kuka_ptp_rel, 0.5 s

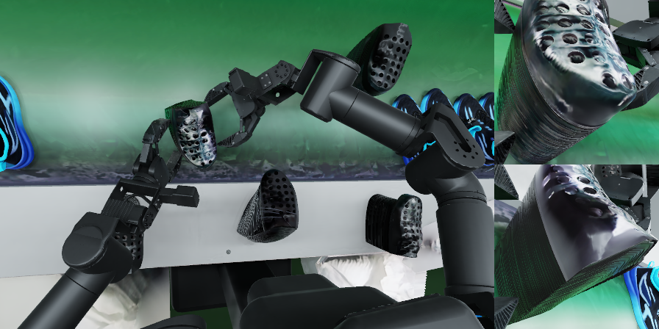R joints -63 -16 89 -72 -46 22 55, 343 156 85, -44 68 -58, 89 29 -34, 108. L joints 50 60 1 -134 -21 16 -6, 328 233 92, 72 -38 -58, -68 -22 -70, 108. Camera 298 208 877, -7 -20 -98, 1 -98 19

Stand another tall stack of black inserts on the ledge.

R: PTP_REL {A1 -2.41, A2 -1.43, A3 0.86, A4 -8.99, A5 1.73, A6 3.17, A7 3.42}
R: GRIP(107.7)
L: PTP_REL {A1 17.62, A2 -7.46, A3 4.77, A4 -12.48, A5 -6.93, A6 7.63, A7 5.26}
